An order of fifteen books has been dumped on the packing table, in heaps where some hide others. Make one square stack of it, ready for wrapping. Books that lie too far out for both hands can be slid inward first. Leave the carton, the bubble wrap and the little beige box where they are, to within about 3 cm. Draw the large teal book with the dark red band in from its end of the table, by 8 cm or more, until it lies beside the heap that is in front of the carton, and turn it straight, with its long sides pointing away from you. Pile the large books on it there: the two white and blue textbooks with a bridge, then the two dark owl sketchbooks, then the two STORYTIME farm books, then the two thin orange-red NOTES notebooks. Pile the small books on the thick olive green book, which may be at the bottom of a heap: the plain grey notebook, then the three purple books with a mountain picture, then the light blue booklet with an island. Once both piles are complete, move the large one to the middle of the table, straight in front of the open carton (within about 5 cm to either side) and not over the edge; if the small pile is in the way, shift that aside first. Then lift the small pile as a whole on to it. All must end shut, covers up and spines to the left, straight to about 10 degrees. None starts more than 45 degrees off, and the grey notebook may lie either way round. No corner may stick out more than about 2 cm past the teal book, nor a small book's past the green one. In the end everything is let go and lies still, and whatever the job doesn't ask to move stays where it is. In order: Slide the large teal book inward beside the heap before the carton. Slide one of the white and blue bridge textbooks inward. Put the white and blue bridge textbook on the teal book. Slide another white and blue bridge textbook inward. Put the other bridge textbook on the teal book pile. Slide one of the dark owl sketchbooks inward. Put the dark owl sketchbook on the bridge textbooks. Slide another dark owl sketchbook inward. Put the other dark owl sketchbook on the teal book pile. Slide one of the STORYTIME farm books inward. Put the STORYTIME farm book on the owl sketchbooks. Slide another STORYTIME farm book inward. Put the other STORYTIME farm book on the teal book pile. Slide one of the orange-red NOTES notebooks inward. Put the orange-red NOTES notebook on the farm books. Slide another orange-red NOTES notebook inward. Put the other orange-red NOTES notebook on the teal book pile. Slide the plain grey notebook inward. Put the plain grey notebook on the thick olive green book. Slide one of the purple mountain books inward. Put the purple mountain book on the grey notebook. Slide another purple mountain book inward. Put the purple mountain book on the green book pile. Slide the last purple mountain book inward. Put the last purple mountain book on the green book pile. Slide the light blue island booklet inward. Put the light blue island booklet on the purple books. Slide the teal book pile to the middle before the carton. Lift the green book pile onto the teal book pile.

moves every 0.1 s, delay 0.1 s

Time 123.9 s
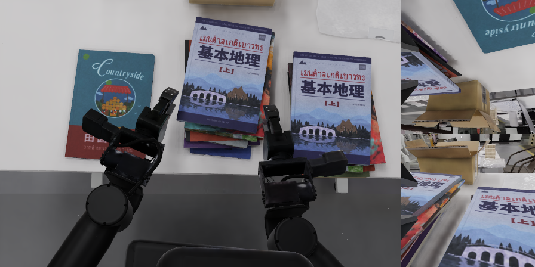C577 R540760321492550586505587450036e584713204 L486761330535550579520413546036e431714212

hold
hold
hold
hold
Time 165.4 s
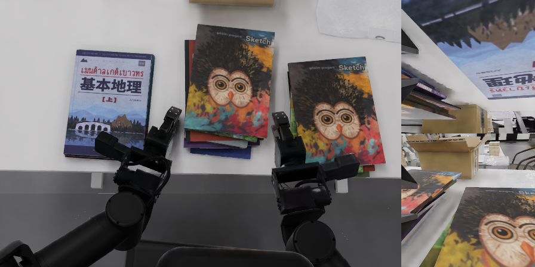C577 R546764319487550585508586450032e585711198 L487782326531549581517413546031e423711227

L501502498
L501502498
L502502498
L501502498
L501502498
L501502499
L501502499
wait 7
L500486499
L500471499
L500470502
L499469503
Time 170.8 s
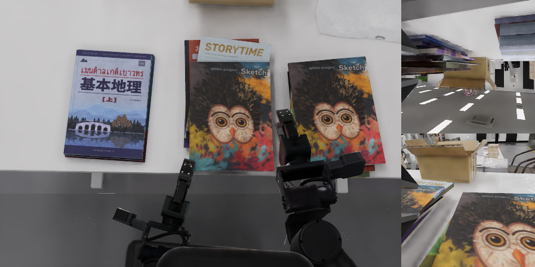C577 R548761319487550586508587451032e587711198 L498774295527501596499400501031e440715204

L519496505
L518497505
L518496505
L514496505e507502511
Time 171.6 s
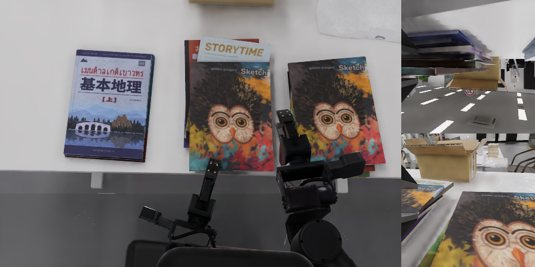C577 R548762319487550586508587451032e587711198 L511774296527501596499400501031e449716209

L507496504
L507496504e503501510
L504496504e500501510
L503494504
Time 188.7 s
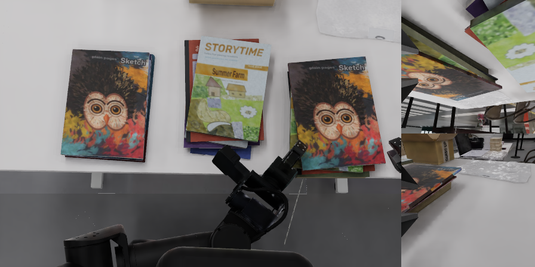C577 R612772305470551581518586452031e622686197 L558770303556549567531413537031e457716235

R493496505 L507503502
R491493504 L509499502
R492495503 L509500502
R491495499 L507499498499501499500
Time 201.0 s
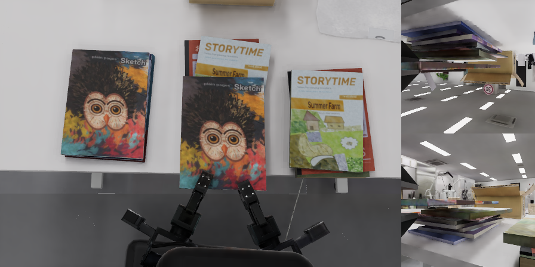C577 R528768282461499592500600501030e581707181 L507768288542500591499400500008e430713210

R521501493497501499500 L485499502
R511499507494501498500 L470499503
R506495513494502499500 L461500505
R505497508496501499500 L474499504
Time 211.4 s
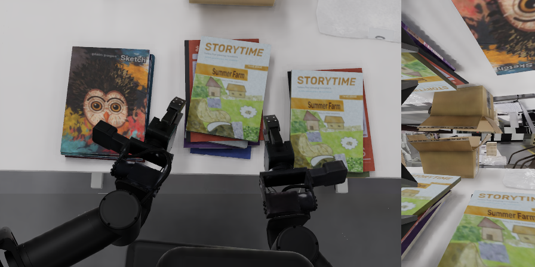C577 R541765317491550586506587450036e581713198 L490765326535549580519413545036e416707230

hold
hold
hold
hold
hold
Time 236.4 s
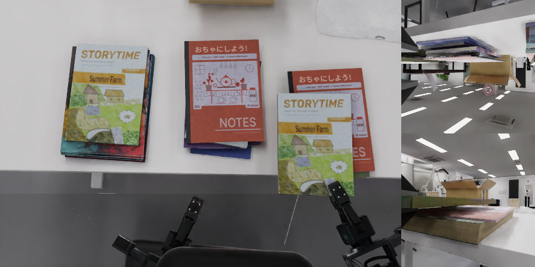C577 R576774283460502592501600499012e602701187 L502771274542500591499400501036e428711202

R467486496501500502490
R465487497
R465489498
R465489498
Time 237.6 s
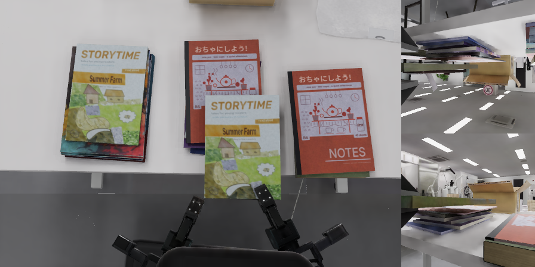C577 R534770281458502591501600498012e582706178 L502771274542500591499400501036e428711202

R470503517
R483499512 L503500511
R495495507 L506501519
R502495505e508501507 L506499522
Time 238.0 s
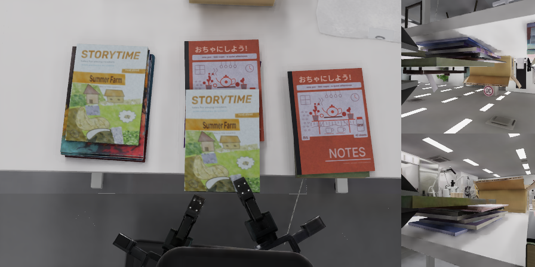C577 R524772285458502591500600498012e576709183 L503771276542501591499400501036e429711203

R501495504e510501508 L503499513
R499495504 L502500511
R499494504 L503501511
R502496504 L503500512
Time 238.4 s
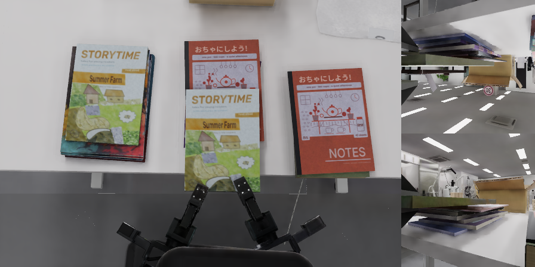C577 R524772285458501591501600499012e578709184 L504771282542501591499400501036e430713206

R501497502 L503500510
L503500509
L503500508
Re507500506 L502500508
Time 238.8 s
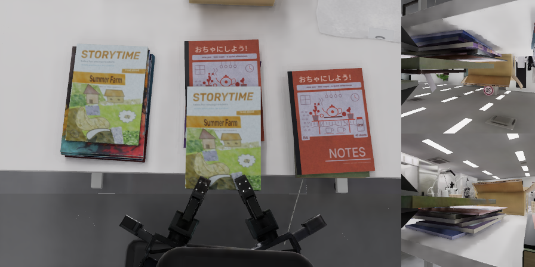C577 R525771286459500591500600500012e578709184 L505771285542500591499400501036e431713208

Re508500506 L502500507
R498500499 L501500505
L500500503
L500501501
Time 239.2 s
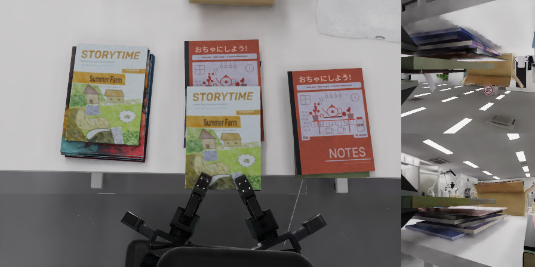C577 R525771286458500591500600500012e580710185 L506771287542500591499400501036e432714209

hold
hold
hold
hold
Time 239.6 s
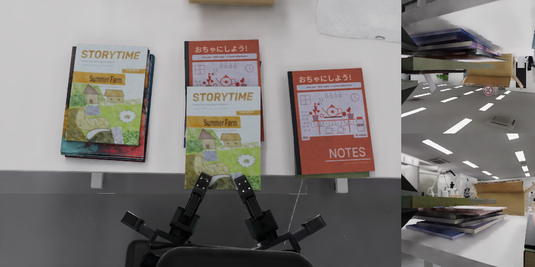C577 R524771286459500591500600500012e580710186 L506771287542500591499400501036e432714209

hold
hold
L500500500501500500464
L500500500501500500464
L500500501500500500477
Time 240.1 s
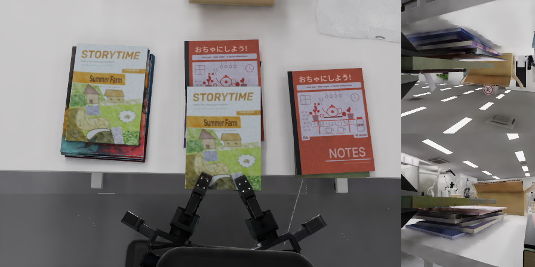C577 R525771286459500591500600500012e580710186 L506771287542500591499400500018e432714209

L500499501500500500489
L500499501501500500489
L500499500501500500489
hold
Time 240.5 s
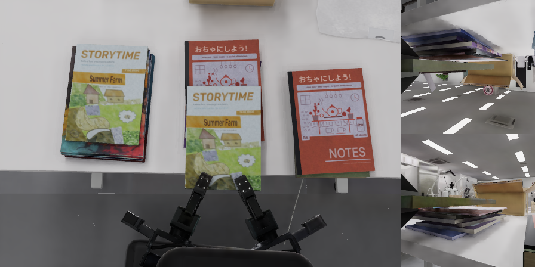C577 R525771286459500591500600500012e580710186 L506771287542500591499400500012e432714209

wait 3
R499500496500501500525
R499500492500503500525
R511500484499502501520
R524501480499500501506
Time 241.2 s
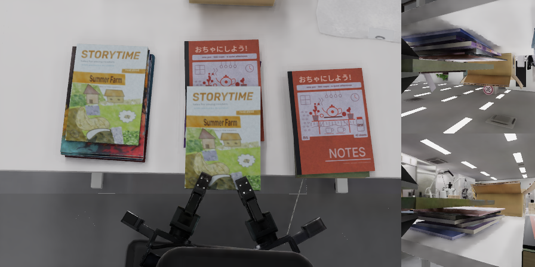C577 R525770284461499592500600501033e580709184 L506771287542500591500400500012e432714209

R533503479
R521501493497501499500 L486497502
R509499507494502498500 L471495503
R505496514494502498500 L461496504
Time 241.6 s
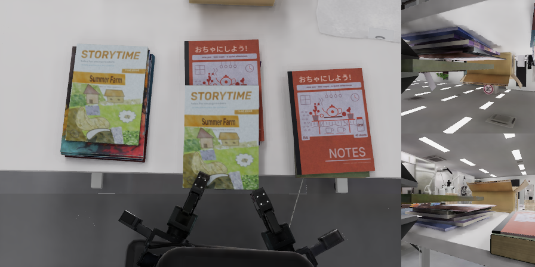C577 R534771279461503592502600497036e586706180 L503770288542499591499400500012e430713209

R504498509497501499500 L475497502
R504498509497501499500 L476497502500501500490
R504499512494502499500 L471496502
R506496516494502498500 L461497504
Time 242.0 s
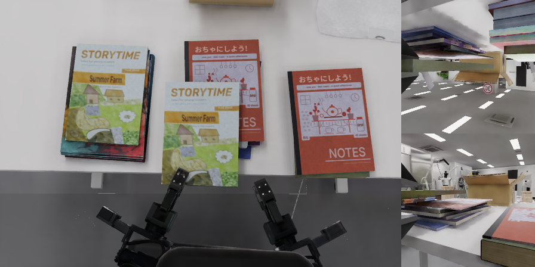C577 R535770283463509592504600491036e587705180 L493769289542499591499400500012e421710210

R504497510497501499500 L475497502
R504496511497502499500 L476497501
R504498513494502498500 L470496502499501500490
R505495516495502498500 L461497504
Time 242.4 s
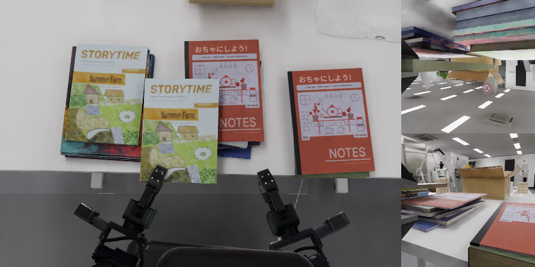C577 R537770289465518592506598483036e589705181 L479767291543500590499400500012e412705210

R505496511497501499500 L475497503e487490496
R504497511497501500500 L476498502500501500490e489491495
R504498513495502499500 L469499501
R504496516494502498500 L460499504
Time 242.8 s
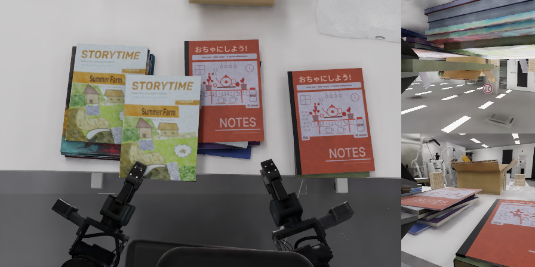C577 R539769294468525591508597476036e590705182 L468766292544500590499400500012e405700210

R503496511496501499500 L474500502
R504496511497501499500 L474501502
R505498513495502498500 L469501502500501500490
R505496517495502498500 L460501504
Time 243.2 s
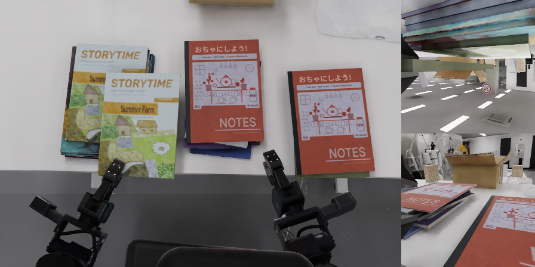C577 R541768299470533590510594469036e590706184 L456766294544499590499400500012e400696211

R502496511497501499500 L474500503
R502496511497501499500 L476503503
R503498511496502499500 L475506502499501499490
R504496512497502500500 L472506504
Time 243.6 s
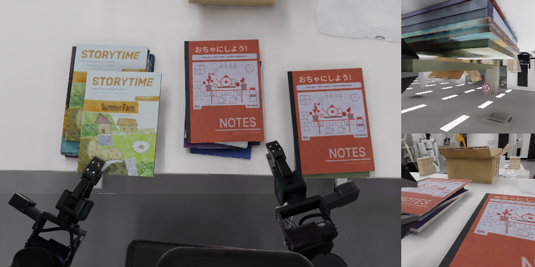C577 R543767303473539588512592463036e591706187 L445767295545500589499400500012e396692213

R502497509497501500500 L477504504e499499500
R501498508497501499500 L482503503e501501499
R500498505 L488502501
R501498506498500500500 L495503500
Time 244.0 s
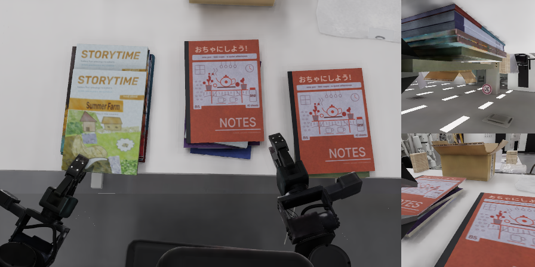C577 R544766307475543587512590458036e591707189 L437769296546500589499400500012e396692214

R502499507497501500500 L498504500
R502497509498501499500e495503503 L499503501
R501498508497501499500 L500503501
R501498508 L500503501
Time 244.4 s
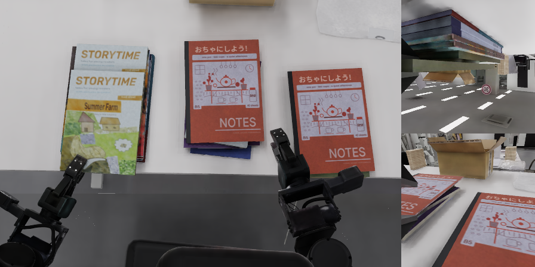C577 R545766309476547585513588455036e590708190 L436770296545500589499400500012e396692214

R501497508498501500500 L500503500
R501499505 L500502500
R500498503
hold
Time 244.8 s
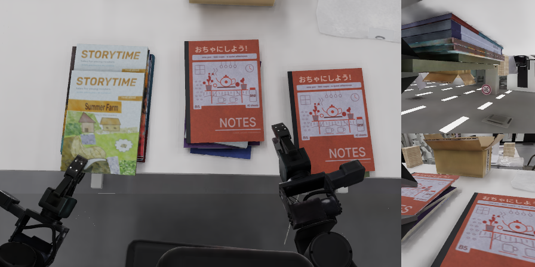C577 R546765312478549584514587453036e589709192 L436771296545500589499400500012e397693214

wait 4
L499500493500500500525
L499500486500500500525
L502500477498496501519
L506499472495491502505
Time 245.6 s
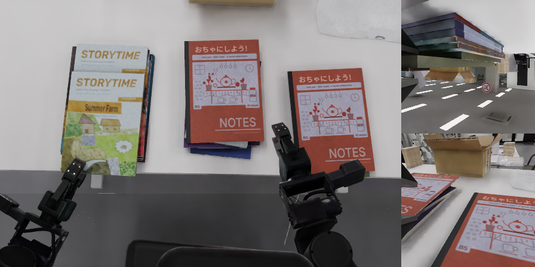C577 R546765312478549584513587452036e589709192 L436770293544499590499400499033e397692212

L509499468493489501500
L509498467494489501500
L511497481493487501500
L513497494491484500500
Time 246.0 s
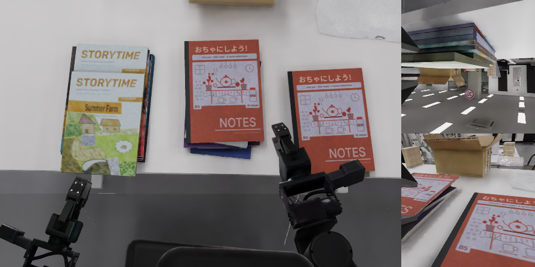C577 R546765312478549584513587452036e589709192 L439768283529506596502400506036e397690204

L514493500492483500500
L514493500493483500500
L509496508496491500500e516510488
L504500516e508507498
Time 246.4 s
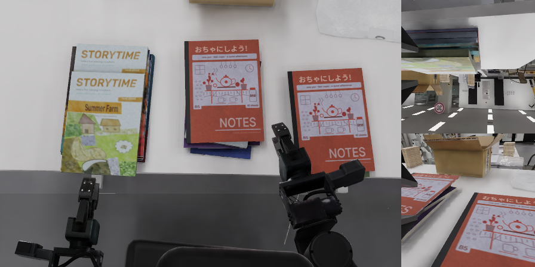C577 R546765312478549584513587452036e589709192 L444766284507516598501401516036e401693197

L497501526
L500501532
L500500531
L500500519
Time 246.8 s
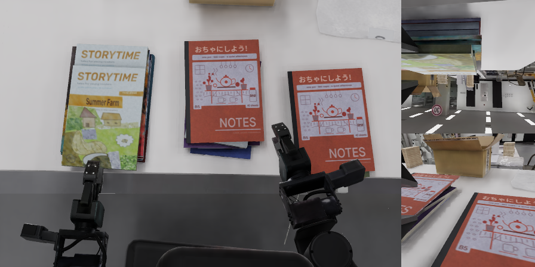C577 R546765312478549584513587452036e589709192 L444766294506517598501401517036e404696199

L500501515
L500502515
L500501515
L500501512
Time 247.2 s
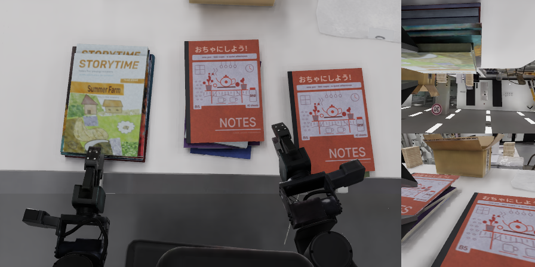C577 R546765312478549584513587452036e589709192 L445766301506516598501401516036e405698203

L500502509
L500502507
L500503507
L500502507
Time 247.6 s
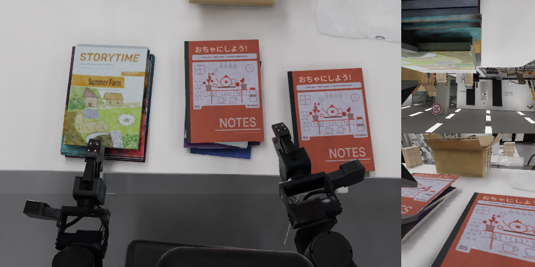C577 R546765312478549584513587452036e589709192 L445765305506516599501401516036e405699205

L500502506
L500502504e504503499
L500503502e504502497
L499503499
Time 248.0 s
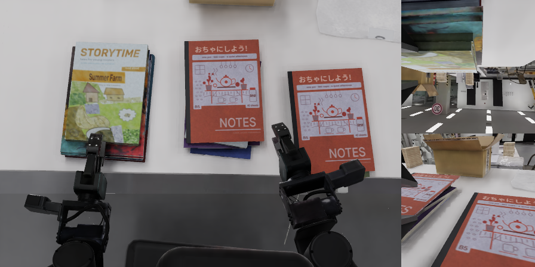C577 R546765312478549584513587452036e589709192 L445765307506516599501401516036e406700206

L499503498
L499503498
L499503498
L499502499
